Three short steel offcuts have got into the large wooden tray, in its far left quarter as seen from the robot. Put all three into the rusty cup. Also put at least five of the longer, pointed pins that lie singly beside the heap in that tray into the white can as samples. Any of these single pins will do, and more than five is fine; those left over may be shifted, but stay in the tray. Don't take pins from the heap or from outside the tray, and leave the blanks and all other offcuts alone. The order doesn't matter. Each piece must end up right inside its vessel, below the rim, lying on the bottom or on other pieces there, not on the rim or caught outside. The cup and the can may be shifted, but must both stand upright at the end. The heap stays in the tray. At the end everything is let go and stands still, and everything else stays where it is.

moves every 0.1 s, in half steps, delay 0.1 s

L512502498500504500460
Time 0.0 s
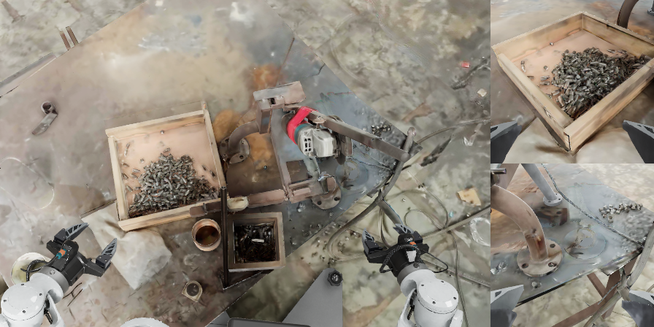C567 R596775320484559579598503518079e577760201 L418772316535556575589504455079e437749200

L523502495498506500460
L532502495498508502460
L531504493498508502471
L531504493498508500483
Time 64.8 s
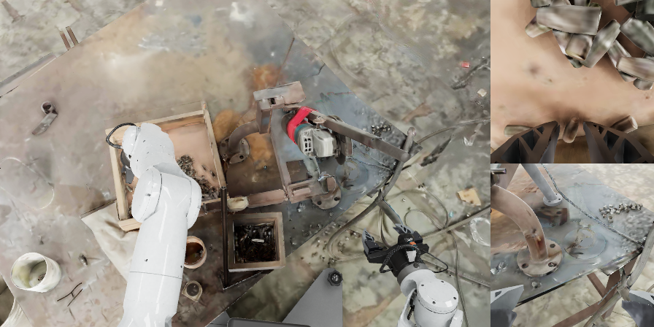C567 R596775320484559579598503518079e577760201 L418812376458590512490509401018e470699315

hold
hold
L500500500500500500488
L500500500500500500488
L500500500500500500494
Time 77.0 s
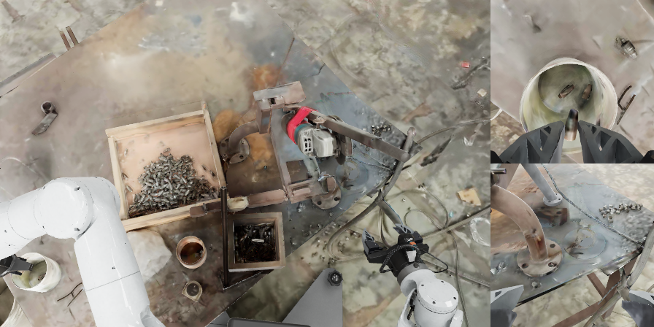C567 R596775320484559579598503518079e577760201 L369782294507600499598493483009e435685308

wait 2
L501530504e498518502
L505600505498502500491e486558503
L513656495e480590500
L520636488500500498491e481580496
L512566487e491540496
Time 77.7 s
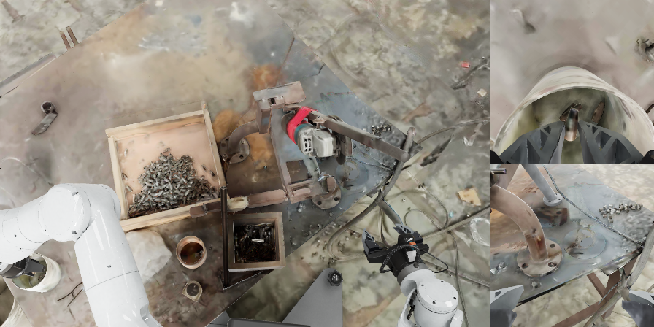C567 R596775320484559579598503518079e577760201 L370802295506600499598494483009e433694308

L503518495
hold
hold
hold
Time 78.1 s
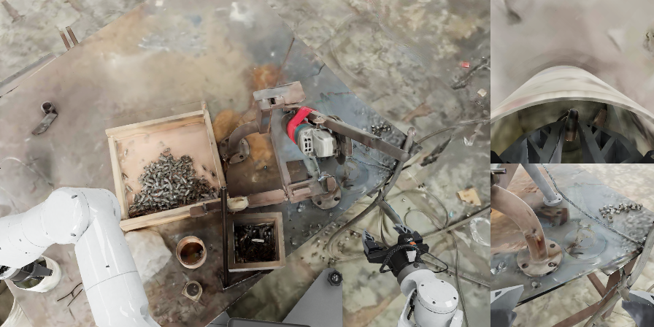C567 R596775320484559579598503518079e577760201 L371807294507600499598493483009e432699307

L502502498498500500523
L502500500500500500523
L498468500500500500518
L496436501e502446500
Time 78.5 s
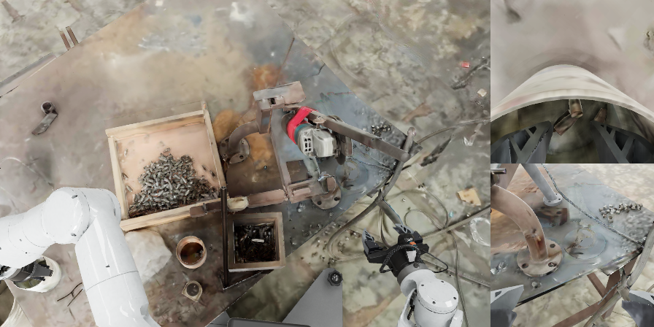C567 R596775320484559579598503518079e577760201 L371806293507600499598493483030e432697307

L490406502e508430498
L491394506
L499412515
L509436525
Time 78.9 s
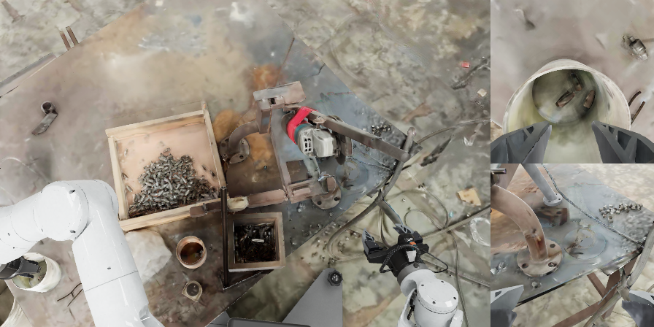C567 R596775320484559579598503518079e577760201 L370789294507600499598493483031e434687307

L522452536
L527458539
L518476525
L506492507e503484497
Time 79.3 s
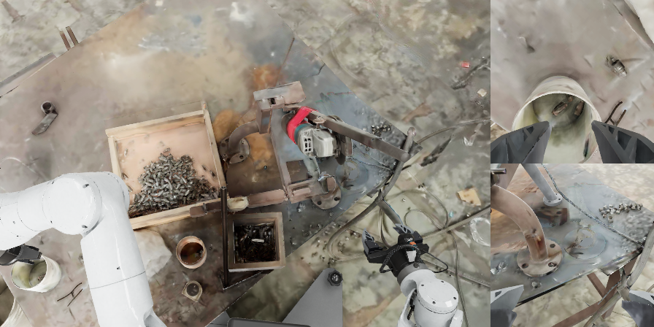C567 R596775320484559579598503518079e577760201 L374780301507600499598493483031e440681309

Le495490495
hold
hold
hold
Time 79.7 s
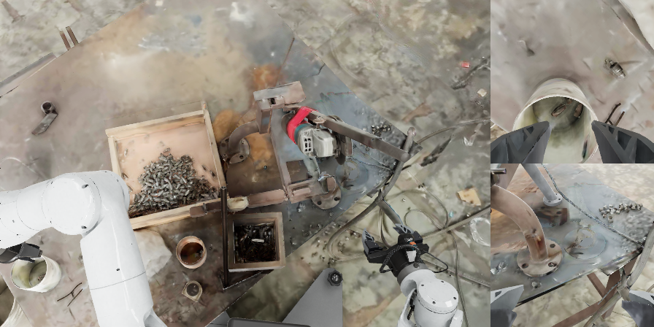C567 R596775320484559579598503518079e577760201 L374780301506600499598493483031e441680309

hold
L496498511498506502500e505502503
L487494544494522509500e522512510
L482492596490546521500e547524521
L490494647487568527500e569538526
L520502690486584530500e583552527
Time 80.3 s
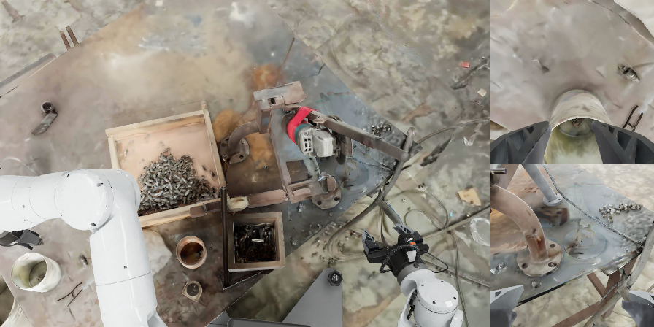C567 R596775320484559579598503518079e577760201 L371778313496600493593501463031e447683311

L561516718486594530500e595562523
L610536728487600527500e599566514
L657554718488600521500e597568504
L692566690491592514500e589566495
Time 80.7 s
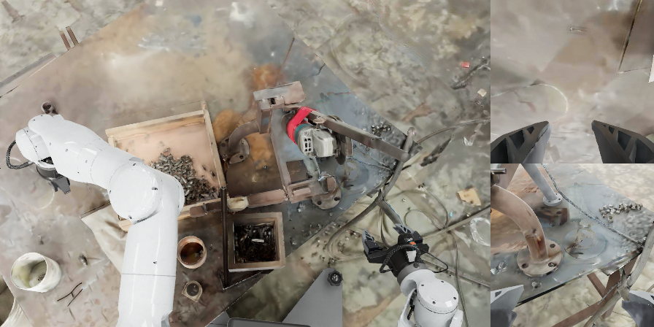C567 R596775320484559579598503518079e577760201 L385782356471596495549511413031e465694315

L695570649494580509500e578556490
L670562599495562505500e559544488
L611542552498536500500e535528491
L547518519500514500500e513512495
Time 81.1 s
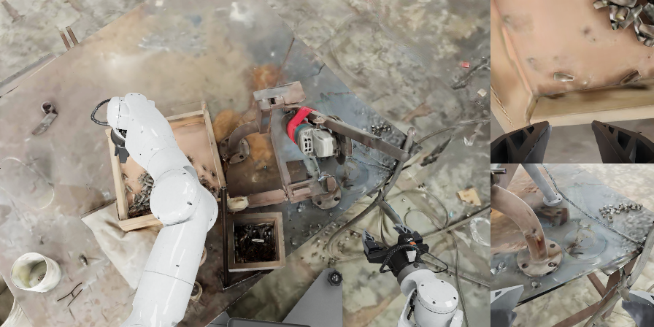C567 R596775320484559579598503518079e577760201 L420793383465593508500509400031e479703313

L509504502
hold
hold
hold
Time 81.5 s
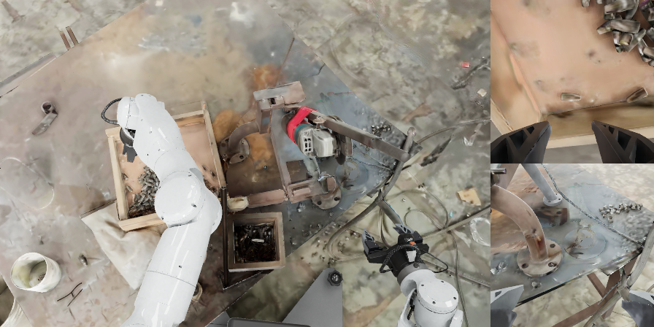C567 R596775320484559579598503518079e577760201 L423794384466593510497509400031e480705313

L499514504e488510502
L490540508e464530504
L477570509e437554503
L471584506e422566498
L474578501e425564491
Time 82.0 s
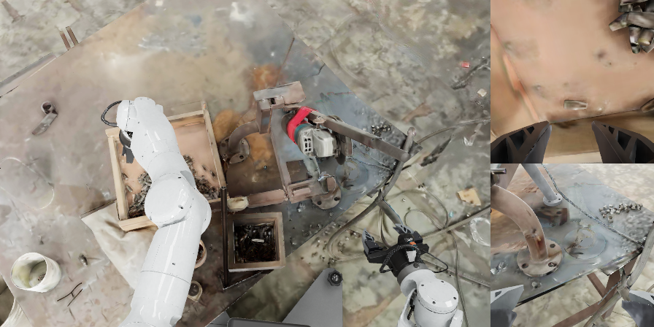C567 R596775320484559579598503518079e577760201 L420803386465593510497510400031e474710313

L485554497e447546491
L495526497e474522495
L500506500
hold
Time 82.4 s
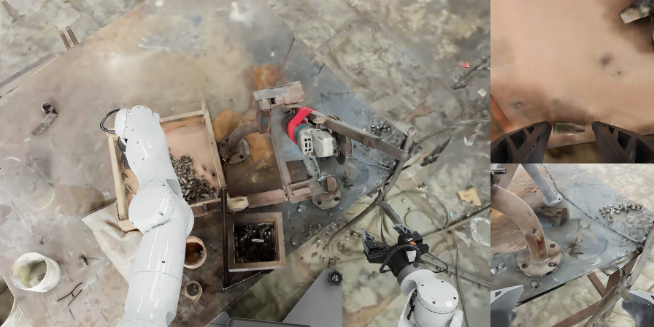C567 R596775320484559579598503518079e577760201 L417812386466593510497509400031e465718312

hold
hold
L498500500498498500485
L498500500498498500485
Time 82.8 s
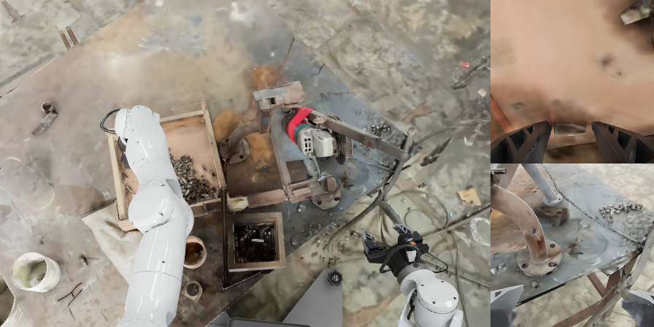C567 R596775320484559579598503518079e577760201 L417812386466593509497509400029e465718312

L500502500500500500491
L502502498500500500493
L502502498500500498493
L502502498500500498493
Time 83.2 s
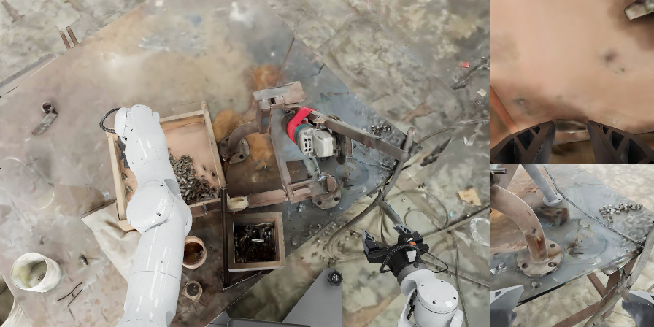C567 R596775320484559579598503518079e577760201 L417811387465593510497509400024e465718312

L507482496
L515464495
L524436497
L523420495
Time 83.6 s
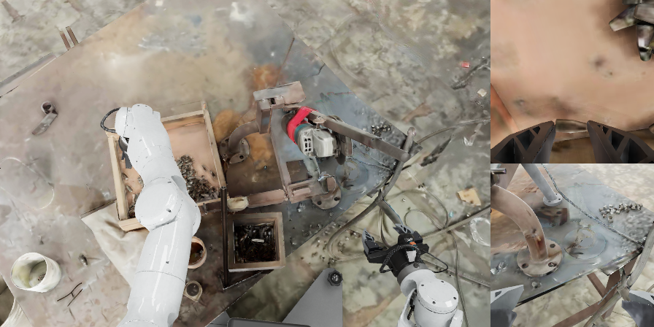C567 R596775320484559579598503518079e577760201 L419808385467594509497509400024e471714313

L513424485
L503436475
L483446459
L474450452
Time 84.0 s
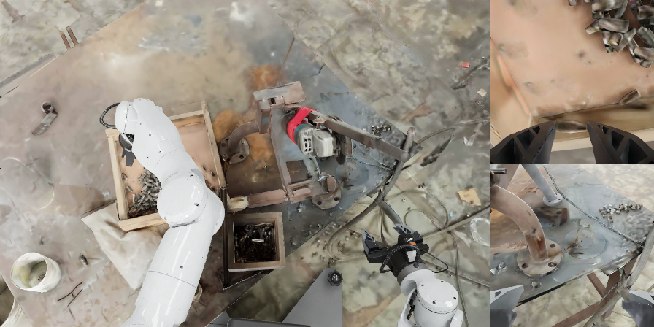C567 R596775320484559579598503518079e577760201 L422795381467594510496509400024e482704312

L477470468
L490486492
L499496504
L499498504
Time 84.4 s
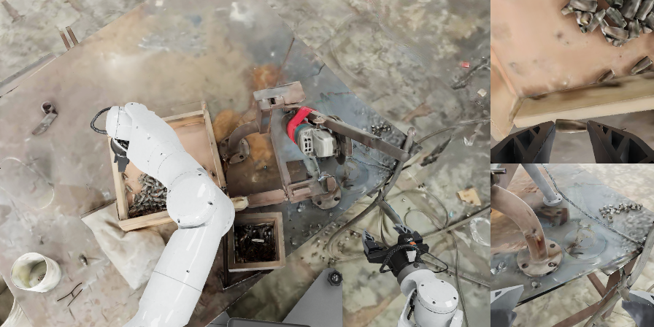C567 R596775320484559579598503518079e577760201 L419790376466594509497509400024e487700311

L499498504
L499498504
hold
hold
hold
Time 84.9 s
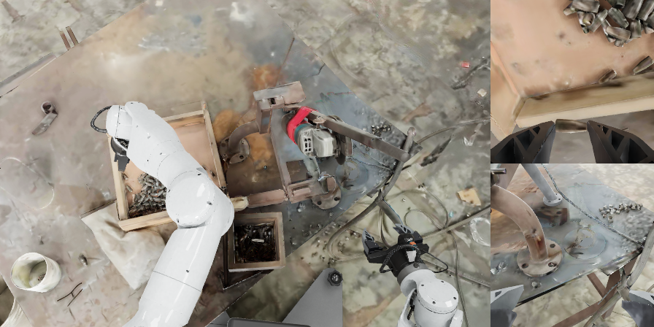C567 R596775320484559579598503518079e577760201 L419790376466594509497509400024e486700311

hold
L476496485498494500490e491498504
L419488444497478497490e465490509
L351478384496458489504e432482518
L309470324495438485500e400474519
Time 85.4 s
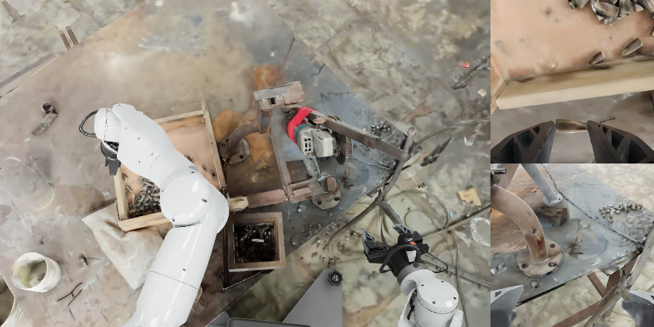C567 R596775320484559579598503518079e577760201 L409789369468595505507507401023e481698312

L310468279498428480490e382468513
L348472254501424475490e376466504
L390478251505426474504e378468491
L437488280507436476500e392472484
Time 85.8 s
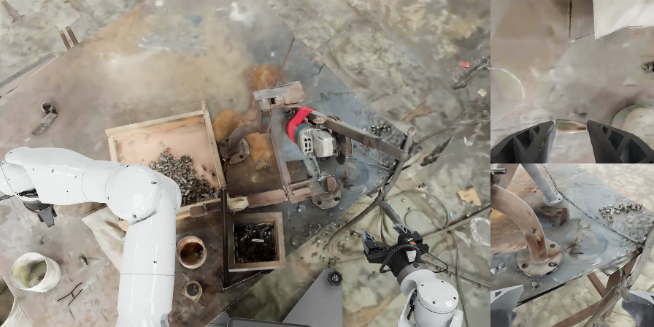C567 R596775320484559579598503518079e577760201 L375783324485598491554501416023e459693314

L474494328508450482490e416480481
L494498397506468489490e450488486
L500498461503488495504e480494494
L501500496
